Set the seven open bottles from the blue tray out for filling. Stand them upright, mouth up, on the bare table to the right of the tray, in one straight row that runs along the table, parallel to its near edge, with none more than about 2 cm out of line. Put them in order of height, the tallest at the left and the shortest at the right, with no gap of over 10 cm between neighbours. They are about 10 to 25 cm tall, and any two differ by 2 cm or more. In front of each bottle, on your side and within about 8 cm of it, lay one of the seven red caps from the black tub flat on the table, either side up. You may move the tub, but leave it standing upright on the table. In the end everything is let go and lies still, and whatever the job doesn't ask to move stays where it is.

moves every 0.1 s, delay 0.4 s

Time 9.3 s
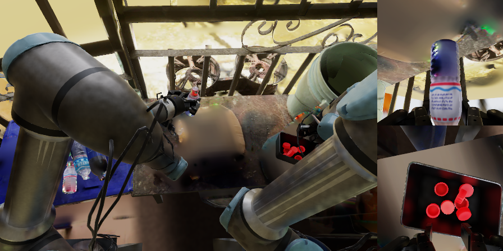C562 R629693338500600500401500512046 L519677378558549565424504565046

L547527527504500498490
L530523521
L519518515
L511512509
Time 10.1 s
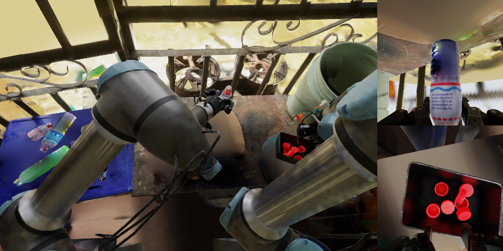C562 R630693338500600500401500512046 L552686388560538571424500565046

hold
hold
hold
hold
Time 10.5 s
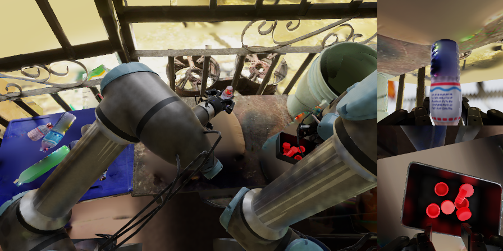C562 R629693338500600500401500512046 L553687389560537571424500565046

R500501496500500500494 L499502500
R500502492500500500494 L499505500
R500506480500500500494 L499508500
R500510469 L499512500
R500516461 L499511500
R500521457 L500509500
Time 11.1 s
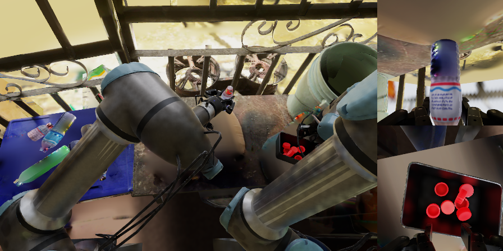C562 R630693338500600500401500512046 L554687389560538571424500565046

R500523463 L500506500
R500524471 L500503500
R499520481 L500503500
R499517488 L499503500
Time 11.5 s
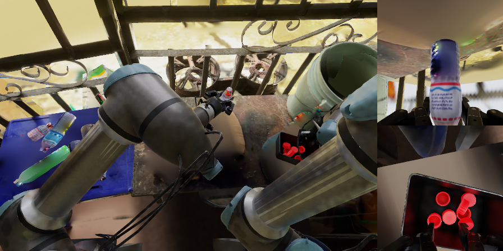C562 R630695332500600500401500512040 L553690389560538571424500565046

R499511493 L499503500
R499507496 L499503500
R499504498 L499503500
R499503499 L499503500
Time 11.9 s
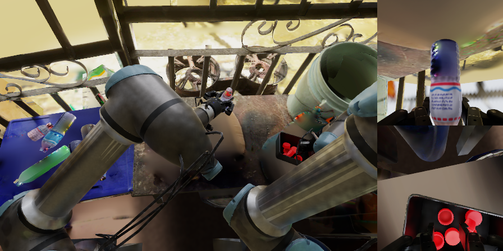C562 R630700324500600500401500512040 L554690389560537571424500565046

R499502499 L499503500
R499502499 L499503500
L499503500
L499503500
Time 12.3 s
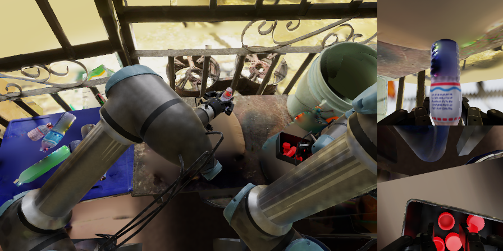C562 R630702323500600500401500512040 L554690389560537571424500565046

L499503500
L499503500
L499503500
L499503500
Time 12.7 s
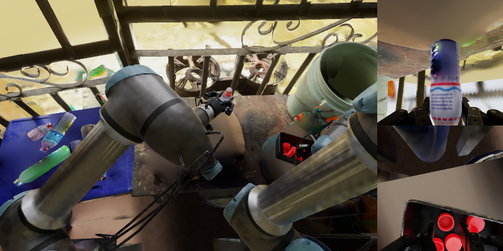C562 R629703323500600500401500512040 L554690389560537571424500565046

L499503500
R500501501 L499503500499500501518
R500502502 L499502500499500501518
R500506502 L499503500499500501517
R500509502 L499503500499500501518
R500511502 L499503500499500500518
R500512502
R500513501
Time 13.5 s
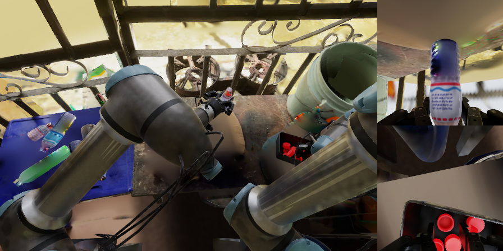C562 R629703323500600500401500512040 L554690389560537571424500565046

R500514501
R499515500
R499515500
R499515500
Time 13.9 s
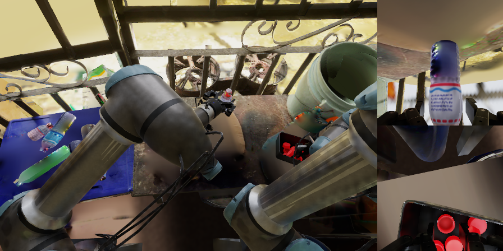C562 R629705323500600500401500512040 L554691389560538570424500565063

R499515500
R499513500
R499511500
R499508500
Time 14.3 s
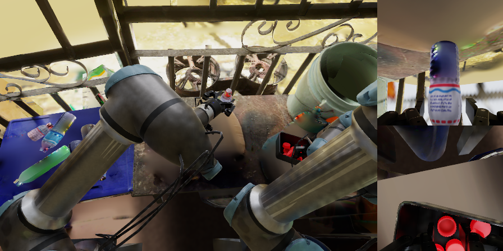C562 R630709323500600500401500512040 L553691389560538570424500565063

R499505500
R500503501
hold
hold
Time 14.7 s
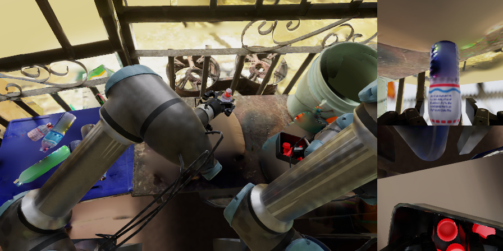C562 R629712323500600500401500512040 L553691389560538570424500565063

hold
hold
hold
hold
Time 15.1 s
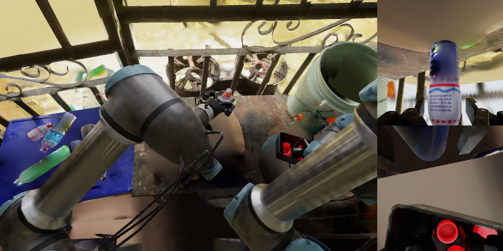C562 R629713323500600500401500512040 L553691389560538570424500565063

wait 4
R499500499500500500460 L497497496
R499500499500500500460 L494494492
R499499499500500500460 L484487481500499501500
L476480472
R499499499500500501469 L459479463496495503500
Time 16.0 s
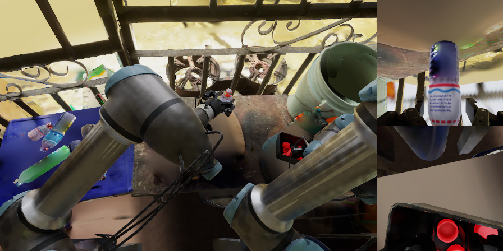C562 R629713324500600500401500512040 L553691389560538570424500565063

R500499499500500501472 L444480456492492505500
R500495499500500500472 L426488453486485509500
R500490499500500500472 L412495451482480513500
R500476500 L400502451478475516500
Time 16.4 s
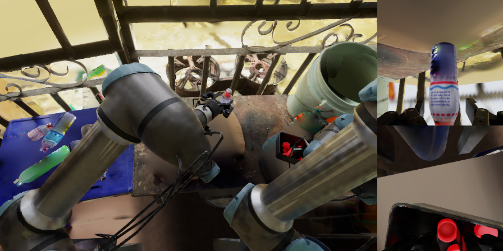C562 R630713324500600500401500512029 L550689385559539571424500565063

R499464500 L393506451476471518500
R489455505 L388509450476469519500
R479449510501500500490 L386510450476467520500
R458452519502499500490 L384510449477466521500
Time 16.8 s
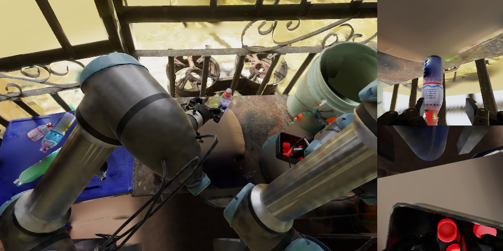C562 R629712323500600500401500512029 L534686375549549572417500556063

R440457527 L384510449478466521500
R422465536503499500490 L383510448479465522500
R409472541504499501490 L383510448480465522500
R401478546504498501490 L383509448481464523500
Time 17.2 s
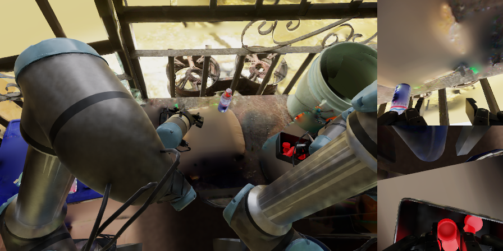C562 R627702324500600500401500512029 L508688364521570569406495534063

R397482548505498501490 L383509448482464523500
R395488550505498500490 L384508448483464524500
R394492551505498500490 L385508448484465525500
R394499552505498500490 L390509451486467524500
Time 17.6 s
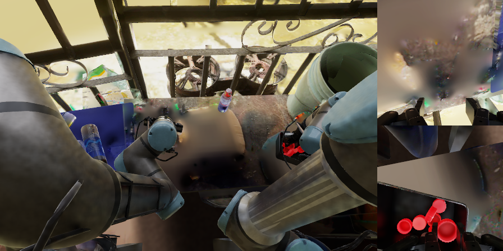C562 R610693333500600502401500511029 L480690353489582556402481508063

R395506553505498501490 L395510455487469523500
R405517553505498501490 L411512464490475519500
R414526553505498501490 L426515472493480515500
R433537549504498500490 L448514482495487510500
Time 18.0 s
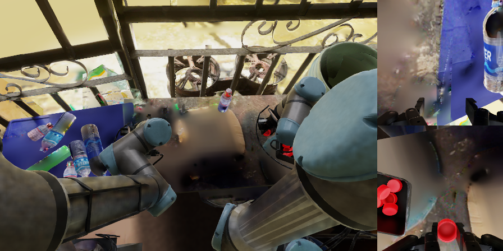C562 R586690345500600506400499509029 L452693341458583536409461484063

R450545546 L465512490497492506500
R468546537 L480508495499496503500
R481544529 L489505498
R490534519 L494503499
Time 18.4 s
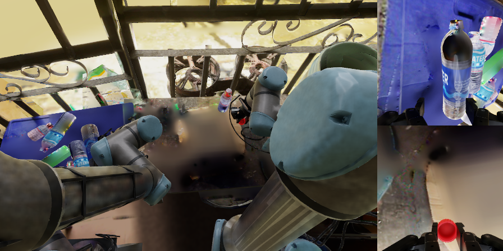C562 R563693359499599510400498508029 L430696332438577517422445469063

R495525512 L497502499
R498516507 L498501499
R499509504
R500505502
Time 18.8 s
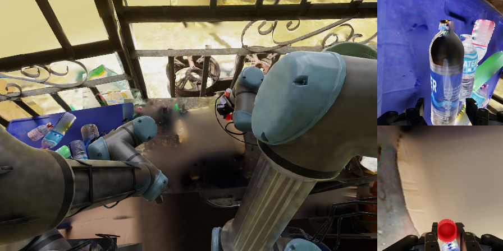C562 R554703369499599512400498507029 L423698331435575513426442466063

R500503501
hold
hold
hold
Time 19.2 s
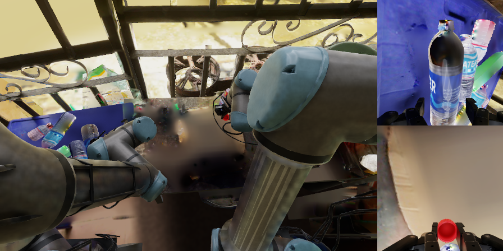C562 R553708371499599512400498506029 L423698331435575513426442466063

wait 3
R500502500 L497504501499500500524
R500505501 L493508502499500500524
R500509501 L483518503499500500524
R500512501 L475527505499500500524
R500511501 L468534505499500500516
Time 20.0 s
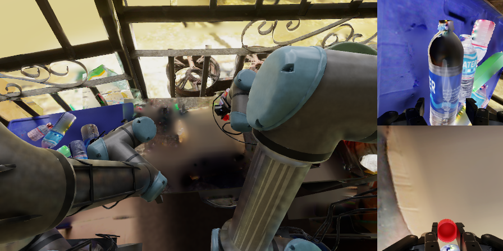C562 R553709371499599512400498506029 L423699331435575513426441466063

R500510500 L463539505
R500506500 L466535505
R500504500 L470531504
L478523503
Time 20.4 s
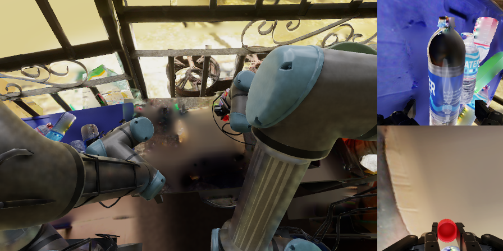C562 R553710371499599512400498506029 L420702331435575513426441466087

L485516501
L490510501
L494505500
L497503500
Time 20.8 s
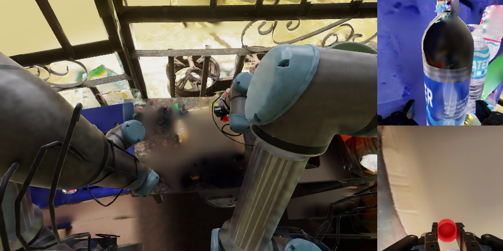C562 R553712371499599512400498506029 L412710333435575512426441467088

L498501500
hold
hold
hold
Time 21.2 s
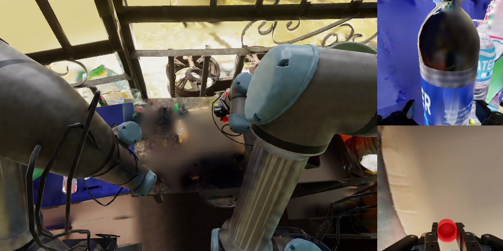C562 R553712371499599512400498506029 L409713333435575512426441467088

R500499500500500500517 L500500500500500500460
R500499500500500500517 L500500500500500500460
R500499500500500500517 L500500500500500500460
R500499500500500500517
R500499500500500500517 L500500500500500500460
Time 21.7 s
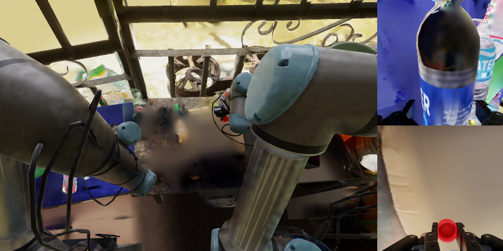C562 R553712371499599512400498506029 L409714333435575512426441467088

L500500500500500500460
L501500500500500500460
L501500500500500500460
L501500500500500500460
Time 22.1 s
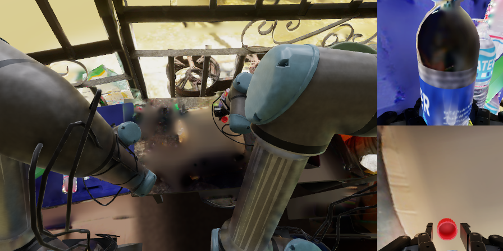C562 R553713371499599512400498506045 L409714333435575512426441467064

hold
hold
R500496500 L501494500
R500491500 L501488500
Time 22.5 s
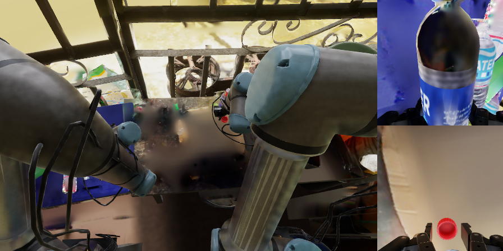C562 R553712371499599512400498506046 L408713333435575512426441467062

R507482496499496500500 L502474501502499498490
R515474491498493499500 L504461502505497497490
R533468481496483497500 L510456508514492492490
R549466470495475495500 L515454512523488487490
R567467460493465494500 L523460520534481479490
R581469452491458493500 L530466525543475473490
R589471446490453493500 L536472530548470466490
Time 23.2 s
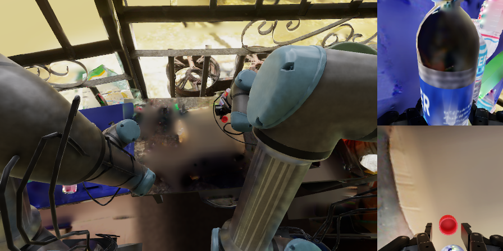C562 R555708371499599512400499504046 L409708334435575513426442465062

R594472443489451494500 L539476532550467461490
R596473442488450495500 L540477533549466456490
R596473441487449496500 L541478534547465452490
R591478444488452497500 L541478533542465449490
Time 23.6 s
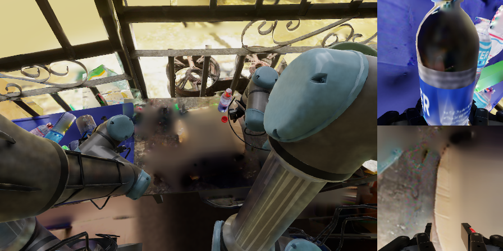C562 R569700362502600507403503478046 L414699338445580524426465443062

R585483447488455498500 L540478533539466446490
R569493456490464499500 L539478533534467442490
R554501465492472499500 L539478533531468440490
R535506476495482500500 L539478532527469437490
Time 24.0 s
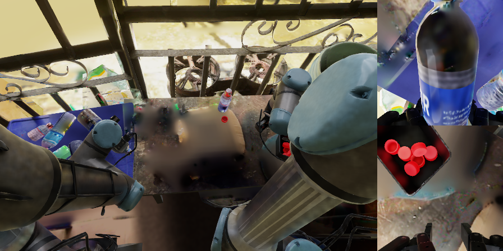C562 R592693349505600499420503440046 L423694345465582544443518420062

R521508484497489500500 L539478532523470435490
R512507491498494500500 L540478533518472432490
R506506495499497500500 L540478533515474430490
R503504497 L540477532510477428490
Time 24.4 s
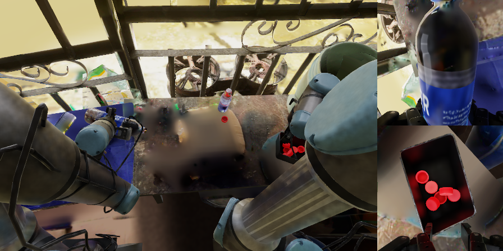C562 R609690337508599492443498418046 L433689353488578562486560421062

R501503498 L540477532507480427490
R500503498 L540480533503483430490
R500502498 L540484535500487432490
R500502498 L538495538499491444490
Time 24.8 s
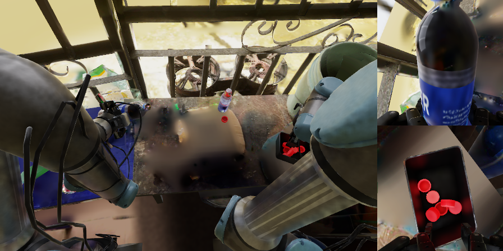C562 R613692335509599491449497414046 L443684361513567574540564435062

L536505541498494455490
L530514539498496471490
L525521536498498482490
L518520527499499491490
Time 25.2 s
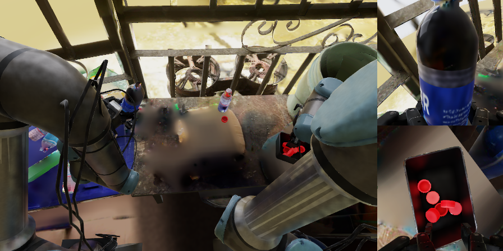C562 R613692335509599491450497414046 L453679369536549579579529446062

L512517518500500495490
L508511511
L505506506
L504503503
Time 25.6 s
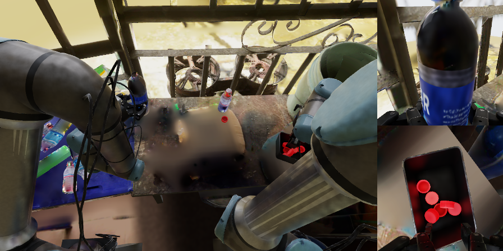C562 R613692334509599491450496414046 L460682378545539580586504449062

L503501501
L502501500
L502500500
hold
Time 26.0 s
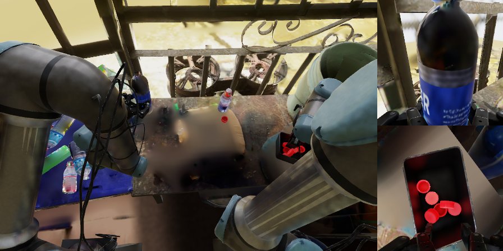C562 R613692334509599491450496414046 L462685381546538580586501449062

hold
hold
hold
hold
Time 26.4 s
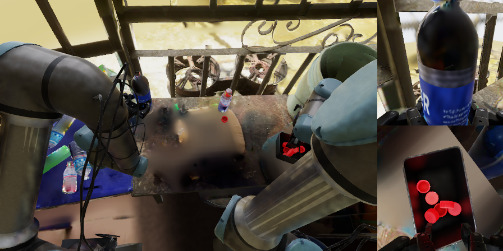C562 R613692334509599491450496414046 L463685382547538580586501449062

R502502499496500496491 L499502500
R504505497492500492491 L500505500
R510513493486499486491 L500508500
R514521489481499481490 L500512500
R516527488481499482500 L500511500
R516530487483499484500 L500510500
R512526490489499489500 L500507500
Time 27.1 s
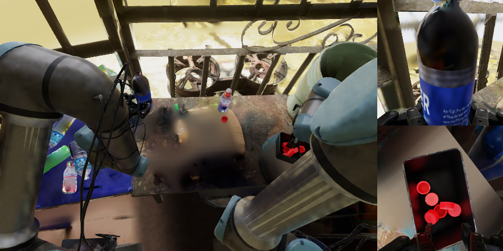C562 R614693334511599488449495414044 L463686382547538580586501449062

R509521492493499493500 L500504500
R505514495496499496500 L499503500
R503508497 L499503500
R501505498 L499503500
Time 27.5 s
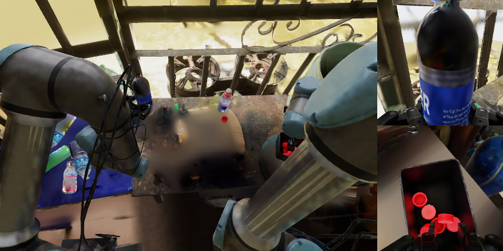C562 R617698331525593474449489415036 L463688382547537580586501449062

R501503499 L499503500
L499503500
L499503500
L499503500
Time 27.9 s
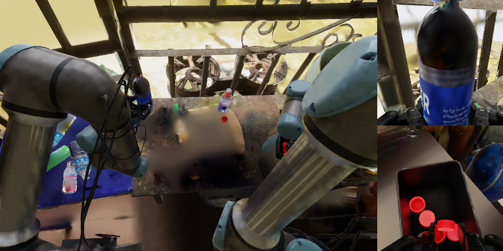C562 R619702330529591470449488415036 L463688382547537580586501449062

L499503500
L499503499
L499503499
L499503499
L499502499
L499503499
R500502500 L499502500499500501526
R501504499 L499502500499500501526
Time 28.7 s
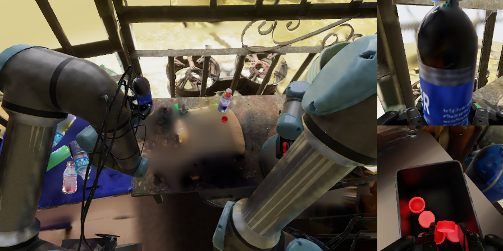C562 R619703329529590469449487415036 L463688382547537580586501449062

R502508498 L499502500499500501526
R503511496 L499502499499500501526
R503512495 L499502499499500500526
R503512495 L499500500500500500511
R502509496
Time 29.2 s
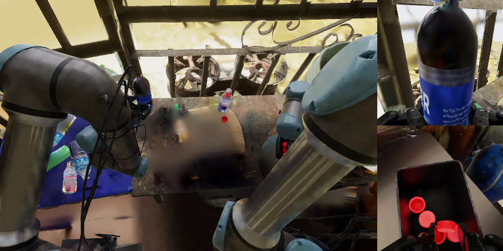C562 R619703330529590469449488415036 L463688382547537580586501449062

R501506497
R501504497
R500502498
R500501498
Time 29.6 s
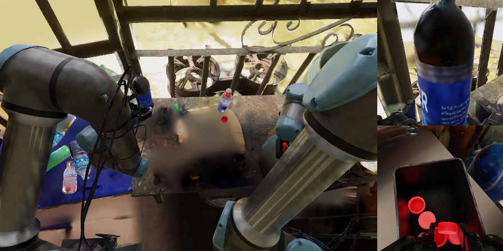C562 R620705329530591469449488415036 L463689382547538580586501449088

hold
hold
hold
hold
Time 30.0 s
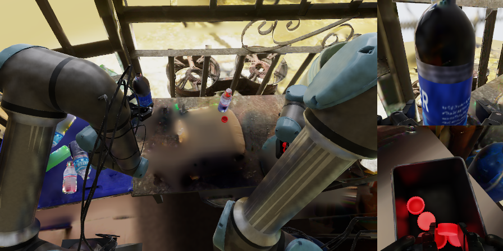C562 R620707329529591469449488415036 L463689382547538580586501449088

hold
R500500500501500500465 L498498495
R500499500501500500465 L495495491
R500499501501500500465 L488488478499499501500
L480482467498498501500
R500499501500500500473 L467481453491491504500
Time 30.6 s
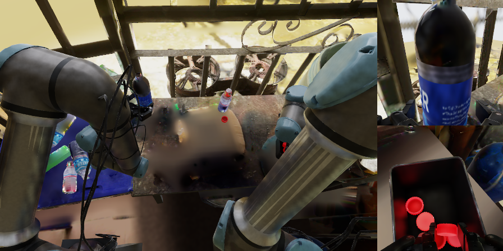C562 R620707328529590469449487415036 L463689382547538580586501449088

R500500501500500500473 L456482442485484506500
R500500500500500500473 L441489432475472510500
L431497424466463514500
L420504418461454518500
